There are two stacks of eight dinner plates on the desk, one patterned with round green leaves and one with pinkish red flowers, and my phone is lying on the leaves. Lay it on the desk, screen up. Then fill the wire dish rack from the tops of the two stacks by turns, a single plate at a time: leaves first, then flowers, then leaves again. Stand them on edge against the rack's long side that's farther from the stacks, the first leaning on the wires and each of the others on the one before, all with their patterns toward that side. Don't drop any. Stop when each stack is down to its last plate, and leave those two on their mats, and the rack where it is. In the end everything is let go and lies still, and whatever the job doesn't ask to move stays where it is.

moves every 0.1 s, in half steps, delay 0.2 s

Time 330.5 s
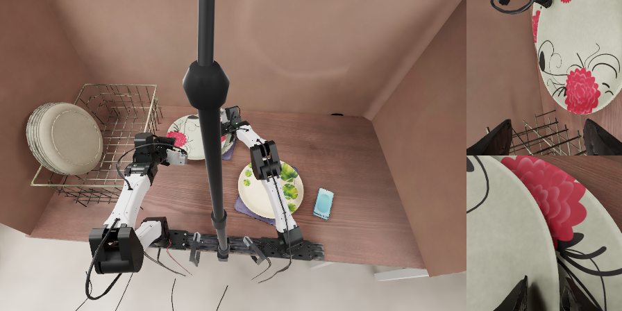C557 R491730450457568560586512549022 L447687388527553581484585450049

R502494482492494499521 L514630499488502497500
R503472486494494501512 L504610500488500497500
R501450494 L500592498490500497500
R519432486 L500572498492500497500
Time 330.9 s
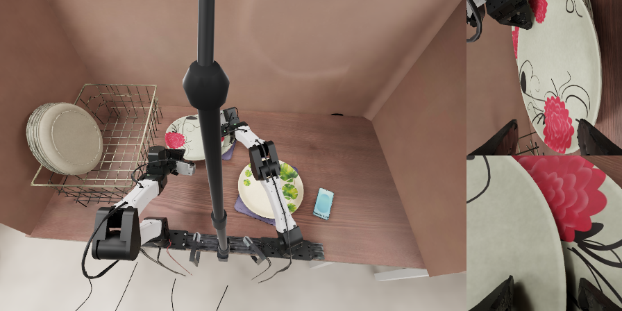C557 R489731447456570556586514549043 L452706389530552580482585451043

R540414480506496503500 L500558498492500497500
R566400470508496503500 L500540496492502497500
R584386470510496505500 L502524496492502497500
R597392465512496505491 L504514496496502496500
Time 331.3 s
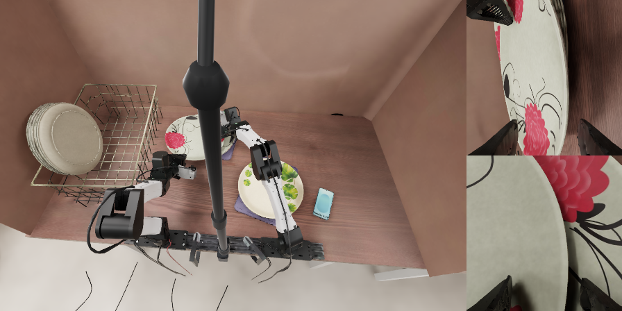C557 R492730443457574552586516549044 L452716389530553579483585450043

R604408454512494503491 L506512495
R607428444508494503488 L508512495496504496500
R609438442508492503492 L508514495496504496500
R607440440508492503489 L506510495
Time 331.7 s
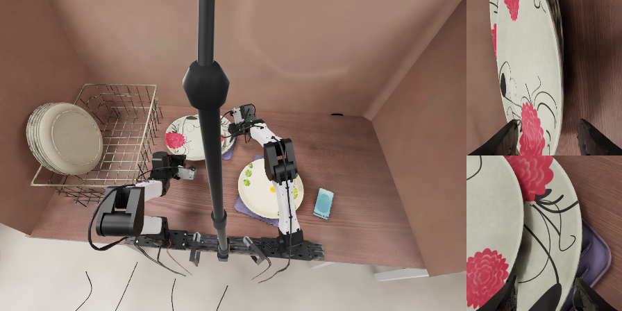C557 R509719437457572554586516548034 L451717389529554579483584449043

R607438440510490503492 L504506498
R564444458512490503500 L502502498
R526454474510490503500
R498466482508490501500
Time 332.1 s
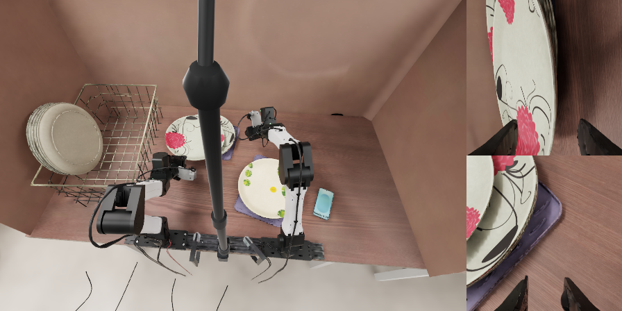C557 R529715429457572554587516547021 L452718389531555578483584448043

R488472483506490501500
R490474483506492501500
R491474485506494501500
R493474489506494501500
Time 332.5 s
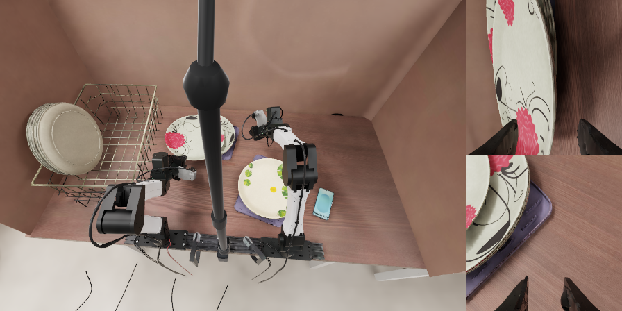C557 R532713429456571555586516548021 L452718389532555578483584448043

R493478495504496502500
R496490496
R498500498
R498504498
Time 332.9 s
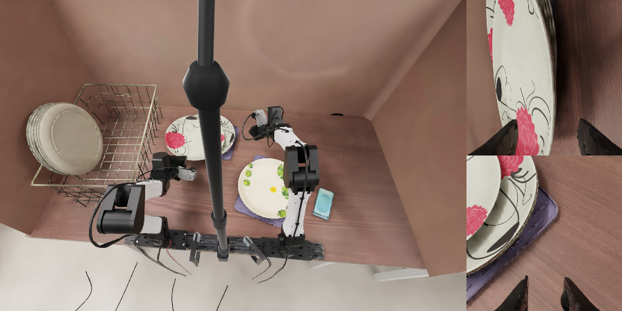C557 R531709427454570556585515551021 L452718389532555578483584448043

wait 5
L506510518
L509518535
L514528545
L515516559
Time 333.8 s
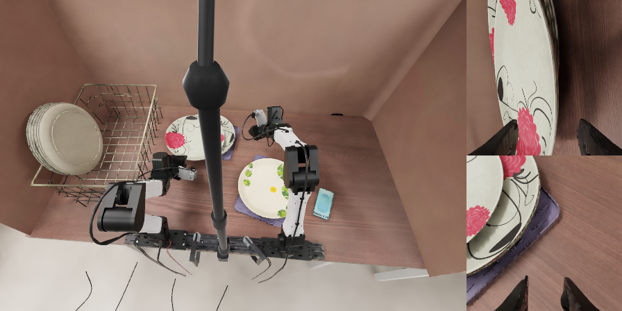C557 R531709427454569555585515551021 L452720390532554578483584448042

L518506569506498501500
L518508567506498501500
L512502549504498502500
L509494531
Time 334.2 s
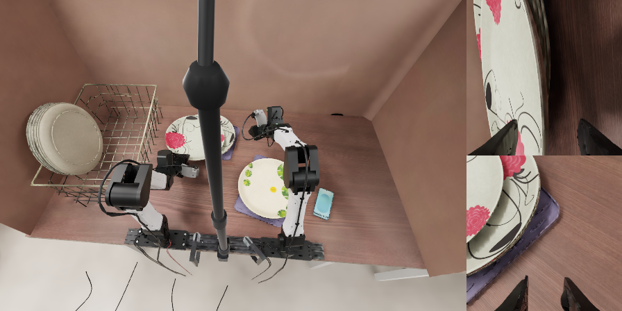C557 R531709427454569555585515551021 L454726397532556577483583447042

L508472519506498501460
L507462515506498501460
L507462515506498501482
L506488501
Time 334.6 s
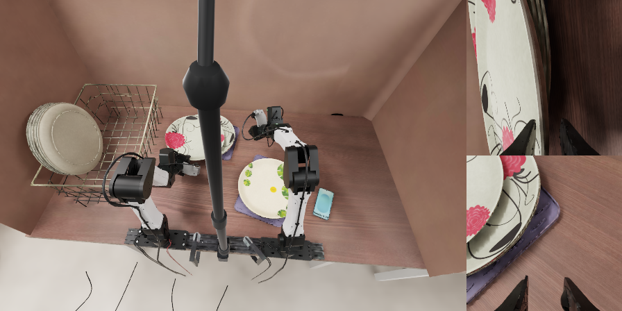C557 R531709427454569555585515551021 L454726400532555577484584447011

L506456503
L505420506
L507390509506500503497
L508372517512500503497
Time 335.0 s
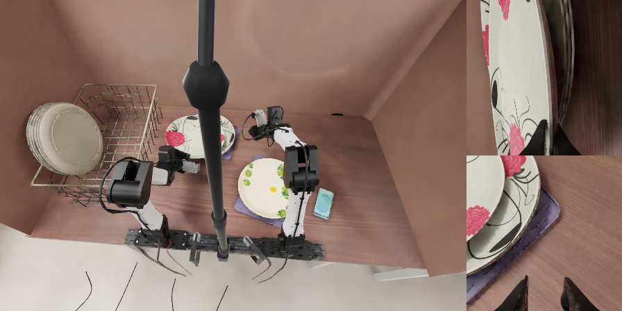C557 R531709427454569555585515551021 L454722399531556576485582445003

L508386527518502502497
L509400535524502502497
L509418537524502502497
L511428531522502502497
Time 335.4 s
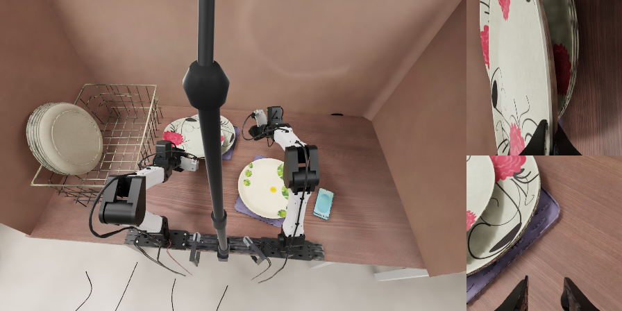C557 R531709427454569555585515551021 L454715397530562572484578440003

L511428531522502502497
L511428531522502502497
L508436527520502500497
L504458518512502501497
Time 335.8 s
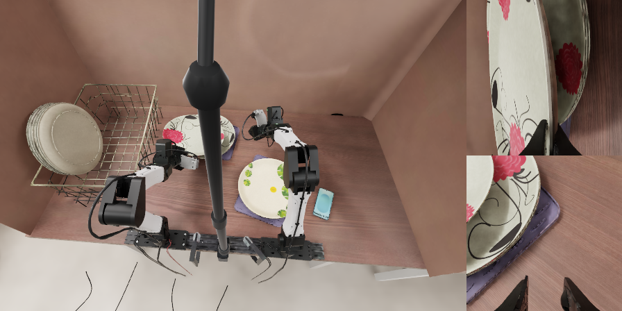C557 R531709427454569555585515551021 L454712398530560574484580442003

L501484508
L502498502
hold
hold
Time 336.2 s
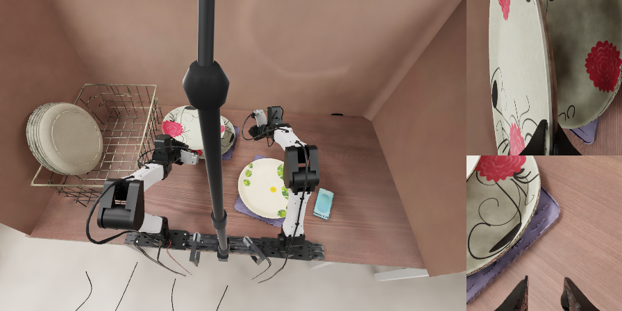C557 R531709427454569555585515551021 L455706401531555578484584448003

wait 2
R519502484500502496500 L504480498500496500497
R535500469499504492500 L510456495500492498497
R569496442498506482500 L518412496502484496497
R594476427504508476500 L522372500505478493497
R619464419509510471500 L520348502509470491497
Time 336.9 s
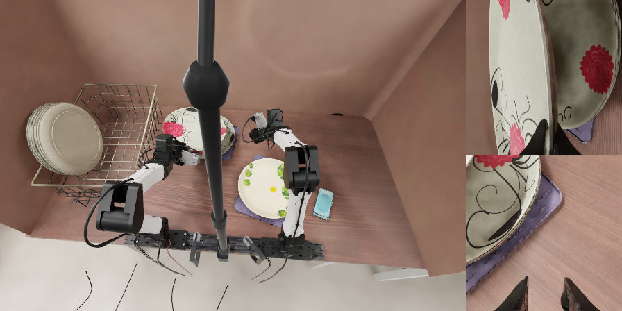C557 R532713422456573552585516550021 L457704399530558576482581445003

R627468416509508467500 L516342503509464491497
R626480410505508465500 L502352502505454490497
R624488408503506464500 L490360499503446488497
R624492406501506464500 L468382499503438486497
